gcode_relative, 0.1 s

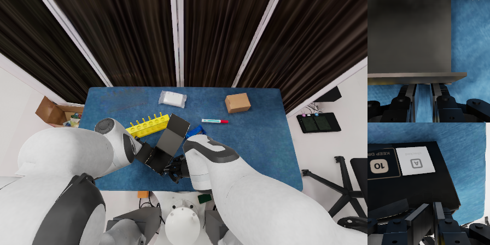R 287 76 99, 1 76 -65, -94 23 26, 7. L 376 267 21, -4 -5 -100, -87 49 1, 12. Camera 190 2 876, 39 2 -92, 5 -100 0

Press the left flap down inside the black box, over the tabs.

T1 G91 G1 X0.0 Y0.0 Z0.0 A0.0 B0.0 C0.0 S7.0
T2 G91 G1 X-0.3 Y-1.1 Z4.9 A-0.6 B0.4 C-0.1 S18.1
